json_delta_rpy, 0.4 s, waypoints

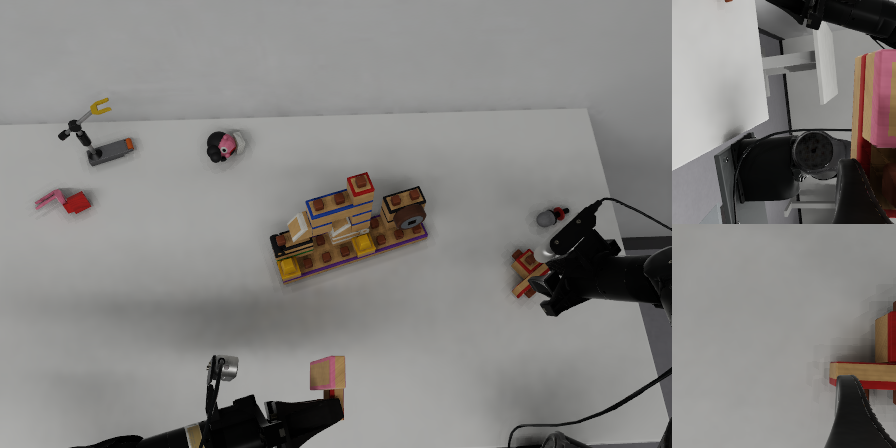R 266 -329 90, 36 30 -88, 62 -78 -2, 34. L 78 5 217, 26 -94 -21, -14 -25 96, 31. Camera 5 1 853, 43 -3 -90, -6 -100 1

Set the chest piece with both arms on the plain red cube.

{"right": {"position": {"x": 21.0, "y": -14.4, "z": -11.8}, "rotation": {"roll": -0.6, "pitch": -2.0, "yaw": -1.3}}, "left": {"position": {"x": -1.2, "y": -1.5, "z": 10.4}, "rotation": {"roll": -2.1, "pitch": -1.2, "yaw": -0.6}, "grip": 0.20}}
